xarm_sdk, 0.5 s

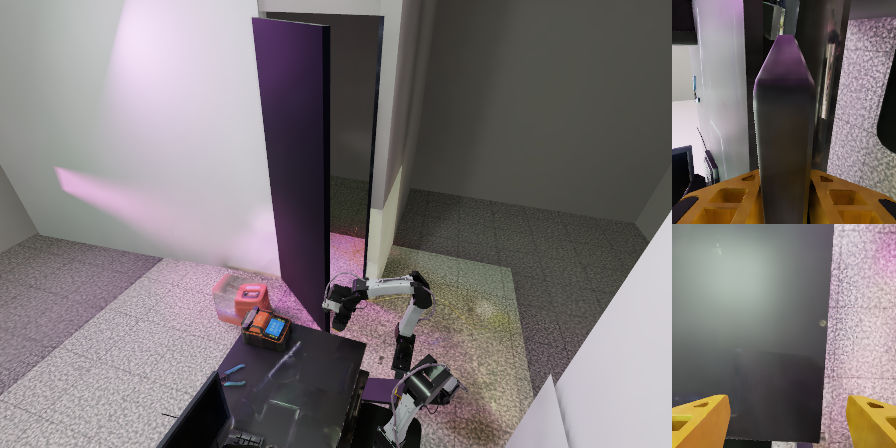R 301 -170 296, 35 3 -93, 6 -100 0, 57. L -10 -2 179, 84 -9 -54, -54 -5 -84, 19. Camera -4 747 1519, 26 -77 -58, -95 -32 0
right.set_servo_cartesian([301.2, -170.1, 296.2, -179.7, -20.8, 3.5])
right.set_gripper_position(514)
left.set_servo_cartesian([-9.7, -2.1, 179.3, -122.6, -5.0, -92.7])
left.set_gripper_position(172)

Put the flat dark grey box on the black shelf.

right.set_servo_cartesian([301.4, -170.1, 296.0, -179.7, -20.8, 3.5])
right.set_gripper_position(522)
left.set_servo_cartesian([-0.9, 17.9, 138.0, -124.5, 1.5, -91.3])
left.set_gripper_position(0)
